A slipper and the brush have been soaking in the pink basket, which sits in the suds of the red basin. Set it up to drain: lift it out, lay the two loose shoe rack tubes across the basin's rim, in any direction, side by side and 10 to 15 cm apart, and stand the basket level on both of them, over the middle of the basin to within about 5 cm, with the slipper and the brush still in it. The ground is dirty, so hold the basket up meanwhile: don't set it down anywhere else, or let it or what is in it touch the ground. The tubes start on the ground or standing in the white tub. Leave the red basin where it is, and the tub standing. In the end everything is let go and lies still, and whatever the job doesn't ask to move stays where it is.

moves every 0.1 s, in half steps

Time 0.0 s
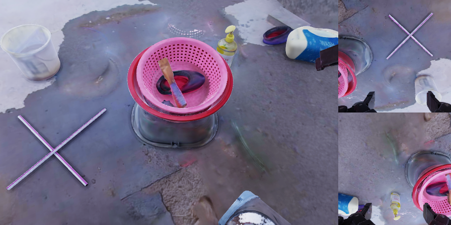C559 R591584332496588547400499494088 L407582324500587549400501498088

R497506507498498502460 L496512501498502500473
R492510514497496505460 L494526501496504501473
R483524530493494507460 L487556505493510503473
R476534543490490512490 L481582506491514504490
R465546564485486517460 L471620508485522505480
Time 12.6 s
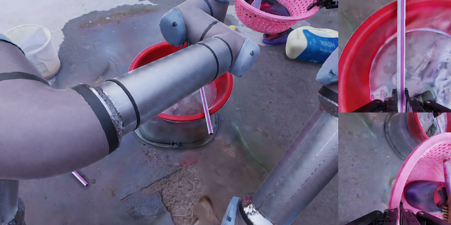C559 R625615426460589521419455538005 L530649381500600504400500491013

L498502500500500500540
L498500500500500500540
L498488500500498500540
L498476500500496500540
L491446498500492500540
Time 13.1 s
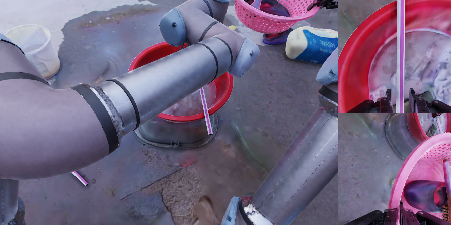C559 R625615426460589521419455538005 L530649381499600504400500491041

L485416495500488500527
L446400482500482500511
L408394469500478500508
L365414452500476498506
L330438439500474498500
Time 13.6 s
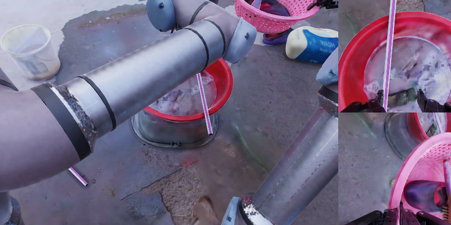C559 R625615426460589521419455538005 L520636378499600503402500482061

L308460431500474498500
L297476427500474498500
L290486424500474498500
L286492423500472500500
L285504421500472500500
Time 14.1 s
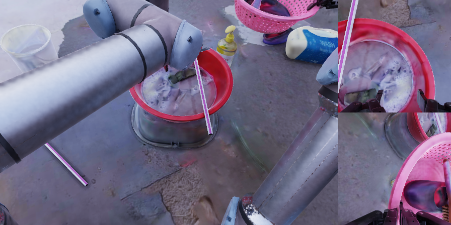C559 R625615426460589521419455538005 L490633367499600503405500469061

L285514421498472500500
L290530422498472498500
L292544424498472498500
L296560425500472498500
L299574426500472498500
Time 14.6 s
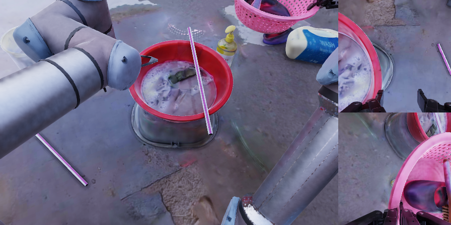C559 R625615426460589521419455538005 L458638356499600502411500455061

L305588427500472498500
L310598430500472498500
L316610431500472498500
L320618432498472500500
L325626436498472500500
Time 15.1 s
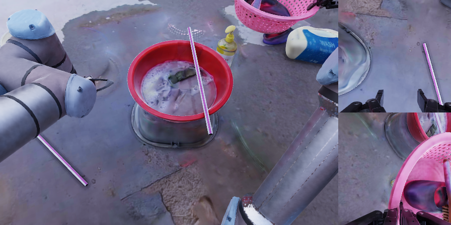C559 R625615426460589521419455538005 L429653346499600501418500443061

L329632437498472500500
L331640438500472498500
L336646440500472498500
L344648440500474498500
L351650443498474498500
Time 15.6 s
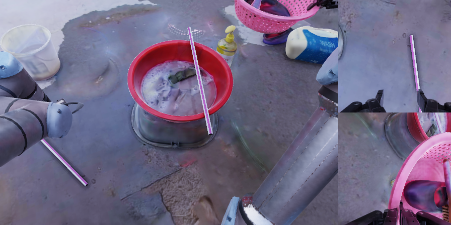C559 R625615426460589521419455538005 L404674337500600501427500431061

L368636450498478500500
L384624455498480500500
L408598465500484500500
L430576473500488500500
L454550482500492500500
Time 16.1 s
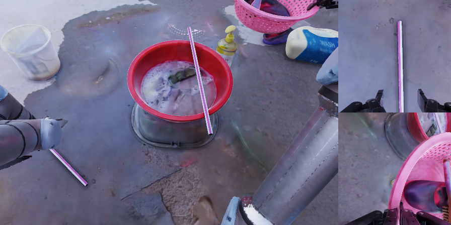C559 R625615426460589521419455538005 L388692331500600500434500425061

L471530489
L485514495
L494506499
hold
hold
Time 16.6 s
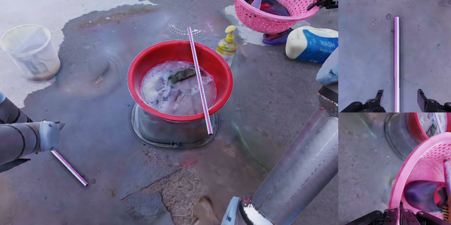C559 R625615426460589521419455538005 L385694330500600500435500424061

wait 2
L495510505
L490520510
L476548523
L464572533
L455604541
L449630544
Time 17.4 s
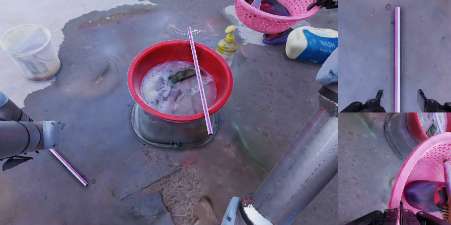C559 R625615426460589521419455538005 L381702333500600500435500424061

L458632536
L467628529
L479604518
L488582510
L493554505
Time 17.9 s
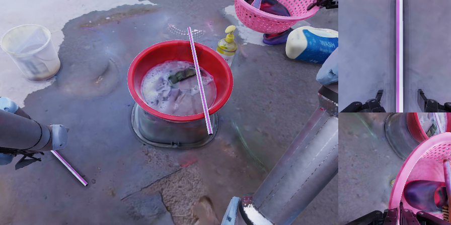C559 R625615426460589521419455538005 L377720337500600500435500424061

L496532503
L498518500
L498508500
hold
hold
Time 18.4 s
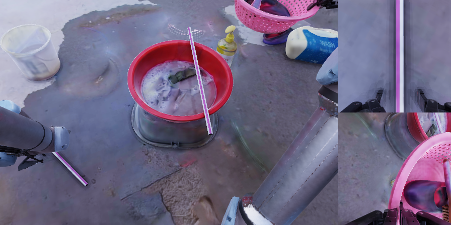C559 R625615426460589521419455538005 L376723337500600500435500424061

hold
hold
hold
L500498500500500500460
L500498500500500500460
L500498502500500500460
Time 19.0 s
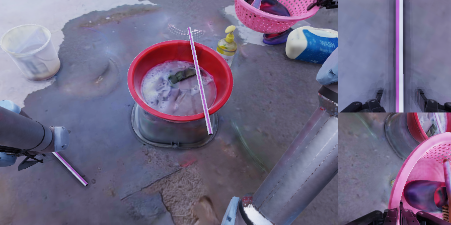C559 R625615426460589521419455538005 L376723337500600500435500424057

hold
L500498500500500500460
L500500500500500500463
L500500500500500500478
L502500500500500500480
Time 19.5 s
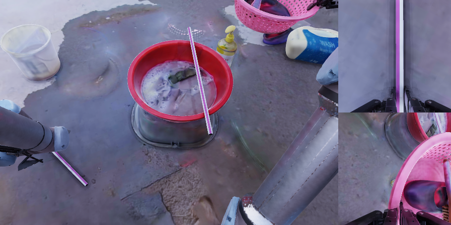C559 R625615426460589521419455538005 L376723338500600500435500424015

L502500500500500500483
L502500500500500500488
L502500500500500500488
L504488501500500500488
L506476501500502500490
L511446504500506500490
L515422505500508500490
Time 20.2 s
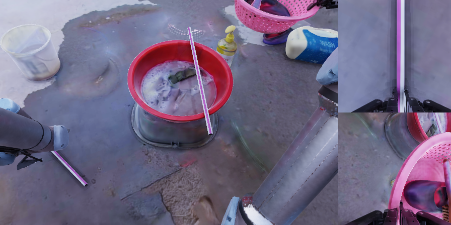C559 R625615426460589521419455538005 L377720338500600500435500424013

L522382506500514500490
L528352509500518500490
L534324510500520500490
L539306511500522500490
L541294513500524500490
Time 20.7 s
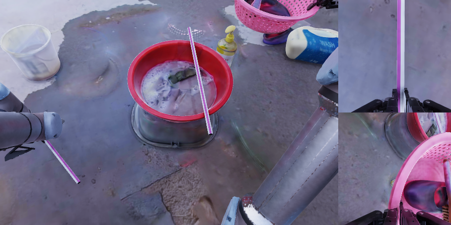C559 R625615426460589521419455538005 L381698339500600500429500430013

L543286512500524500490
L550286515500526500490
L556286518500526500490
L571290521500528500490
L584296527500528500490
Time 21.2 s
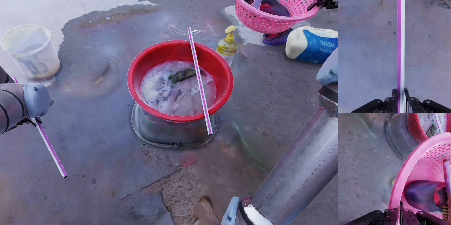C559 R625615426460589521419455538005 L389666342500600500420500440013

L606308533500530500490
L621320538500532500490
L643342544500532500490
L658358551500532500490
L676386556500532500490
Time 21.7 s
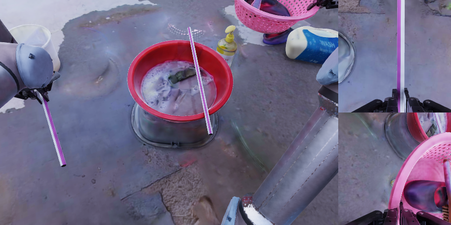C559 R625615426460589521419455538005 L408640348500600500411500454013

L689406560500532500490
L698434564500530500490
L706456567500528500490
L710478568500528500490
L713492569500526500490
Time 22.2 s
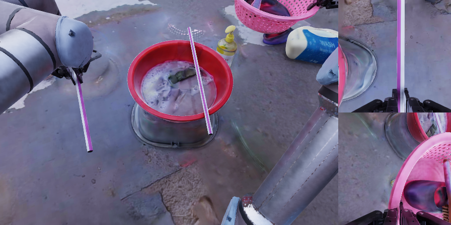C559 R625615426460589521419455538005 L437630358500600500405500468013

L713504569500526500490
L713510569500526500490
L713514569500526500490
L715514569500524500490
L708520566500524500490
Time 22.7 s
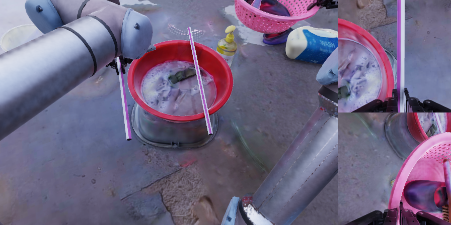C559 R625615426460589521419455538005 L468631369500600500402500481013

L702522565500522500490
L676534556500518500490
L652542548500516500490
L613546536498510500490
L583546527500506500490
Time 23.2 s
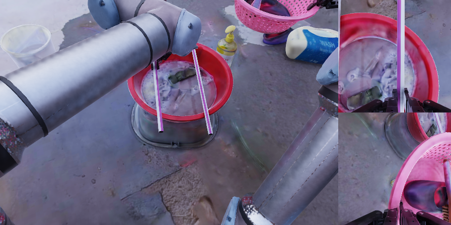C559 R625615426460589521419455538005 L493636377500600500401500490013

L552534517
L531524510
L518514507
L509508504
L505504503
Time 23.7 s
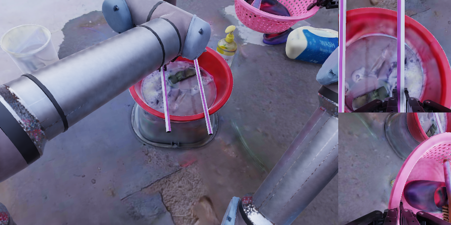C559 R625615426460589521419455538005 L498639378500600500400500491013

L502504502
L502502502
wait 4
L502512502500502500490
L505520503
L505538505500504500490
L505554503498506500490
L505554503
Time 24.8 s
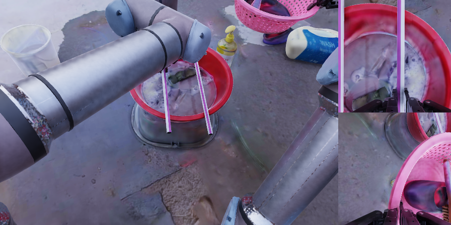C559 R625615426460589521419455538005 L499643379500600500400500492013

L502548502
L502534500
L500522500
L500514498
L498508498
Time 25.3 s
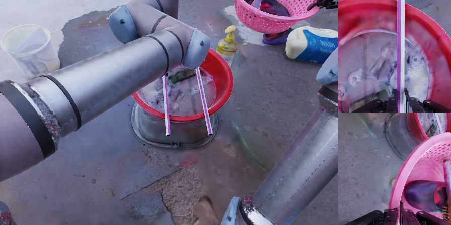C559 R625615426460589521419455538005 L499648379500600500400500494013

L498504498
hold
hold
hold
R493500495 L498502498500500500540
R486500488 L498502500500500500540
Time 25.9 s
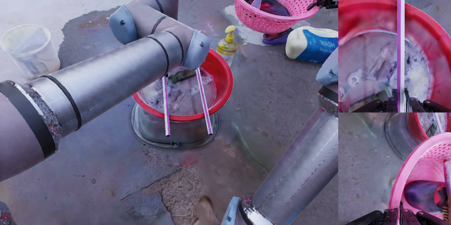C559 R625615425460589521419455538005 L499648379500600500400500494013

R469500475 L500490500500500500540
R452496464 L500476500500500500540
R429496448 L496444501502500498540
R412496435 L494414499502500498540
R389494417500500498495 L467378498502500491539
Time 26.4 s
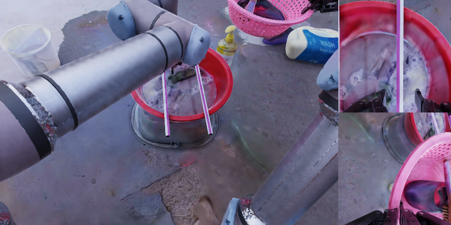C559 R618615420460589521419455538005 L499644379500600500400500494054

R369494403 L440354497501500485536
R355494389 L397354495501500473534
R343496381499500496495 L360360492503500465524
R336496377 L331374489504500456508
R333496373 L310388487503500453500
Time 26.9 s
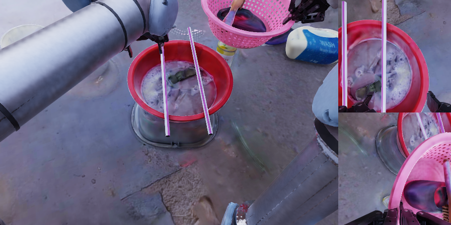C559 R596614404461590520418456538005 L483624378514599500401514494088

R331498371499500496495 L302394487505500450500
R331498369 L298398486505500450500
R331498369 L298402486505500450500
R331498369497500496495 L302404485505500450500
R333498373 L320414485504500455500
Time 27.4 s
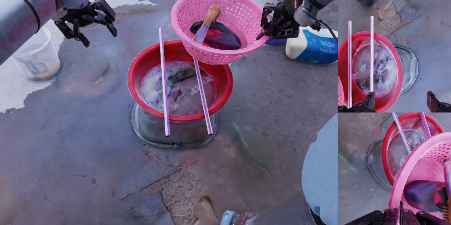C559 R570614385463591520418458538005 L453609377539592501408539494088

R338498376 L339422488505500460500
R352506388 L374436489504500469500
R366514397 L401448492503500475500
R395530418 L436464494503500483500
R418544434 L461478497500500490500
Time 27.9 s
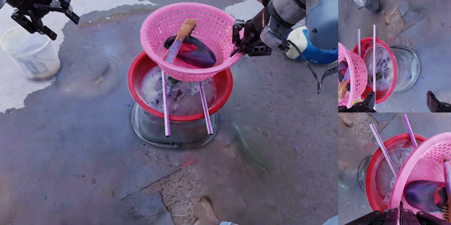C559 R549615369463591519417459538005 L435600375553585503415553495088

R447546457 L479488498
R466544472 L490494500
R481532485 L496496501
R490522492
R495512497
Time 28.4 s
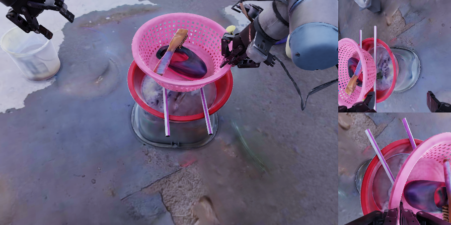C559 R544621364463591519417459538005 L433599375554584502416555495088

R498506498
hold
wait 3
R500512500500500498495
R502524500502500498495
R502530502
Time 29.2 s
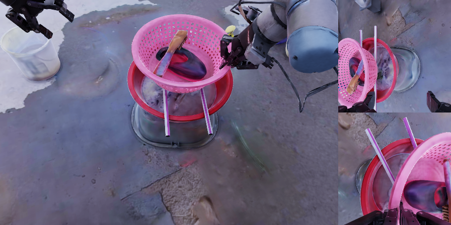C559 R544622364464591519417459538005 L433599375555584502416555495088

R500534502
R500526502
R500518500
R500512500
R500506500
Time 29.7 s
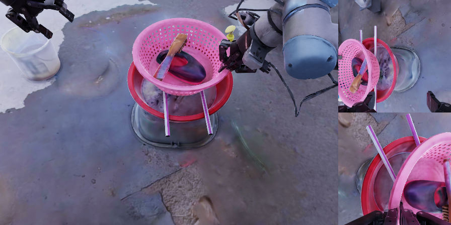C559 R544626364465591520417460538005 L433599375555584502416555495088

R500504500
hold
R500504500500500498540
R500504500500500498540
R500504500500500500540
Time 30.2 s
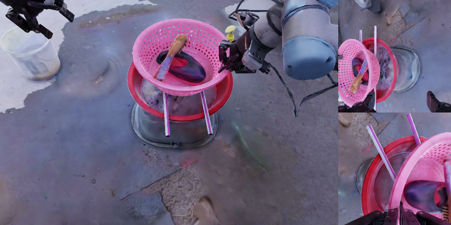C559 R544626364465592520417460538008 L433599375555584502416555495088

R500504500500500500540
R500504500500500500540
R500504500500500500525
R502502500500500500510
R502502500500500500507
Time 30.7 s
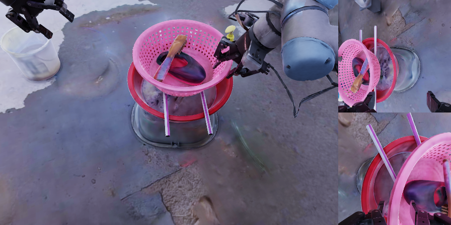C559 R543626364465592520417460538049 L433599375555584502416555495088

R502502500498500500505
hold
hold
R506490499500500500536
R510478498500500500536
